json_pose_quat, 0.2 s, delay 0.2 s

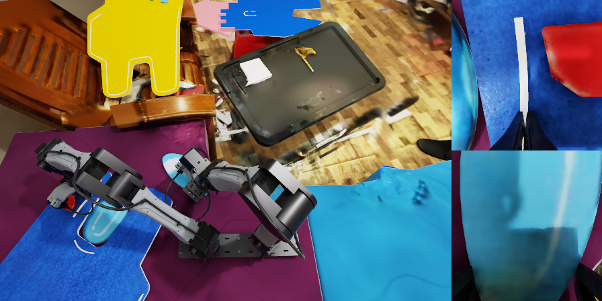R 210 134 18, 24 29 -93, 78 -63 1, 81. L 173 528 25, -26 13 -96, 49 87 -2, 4. Camera -104 29 838, 48 1 -88, -2 -100 -2
{"right": {"position": [0.210, 0.134, 0.018], "rotation": [0.078, -0.886, -0.423, -0.174], "gripper": 0.081}, "left": {"position": [0.173, 0.528, 0.025], "rotation": [0.144, -0.252, -0.956, -0.030], "gripper": 0.004}}

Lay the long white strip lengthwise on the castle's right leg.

{"right": {"gripper": 0.039}, "left": {"position": [0.176, 0.532, 0.024], "rotation": [0.143, -0.251, -0.957, -0.030], "gripper": 0.000}}
